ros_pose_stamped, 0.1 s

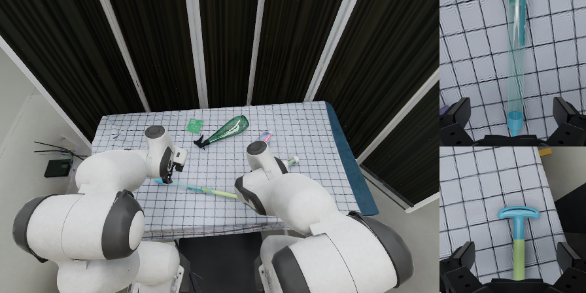R 293 -222 133, -10 -29 -95, -97 23 3, 85. L 391 216 137, 1 0 -100, -98 22 -1, 85. Camera -88 -13 1099, 54 1 -84, -1 -100 -2
right_pose: {position: {x: 0.2933, y: -0.2220, z: 0.1333}, orientation: {x: 0.614, y: -0.775, z: 0.084, w: 0.129}}
right_gripper: {position: 0.0848}
left_pose: {position: {x: 0.3906, y: 0.2157, z: 0.1368}, orientation: {x: -0.626, y: 0.780, z: -0.004, w: 0.004}}
left_gripper: {position: 0.0847}

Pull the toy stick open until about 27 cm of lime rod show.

right_pose: {position: {x: 0.2889, y: -0.2151, z: 0.1386}, orientation: {x: 0.615, y: -0.776, z: 0.075, w: 0.120}}
right_gripper: {position: 0.0849}
left_pose: {position: {x: 0.3846, y: 0.2152, z: 0.1415}, orientation: {x: -0.621, y: 0.784, z: -0.001, w: 0.000}}
left_gripper: {position: 0.0848}
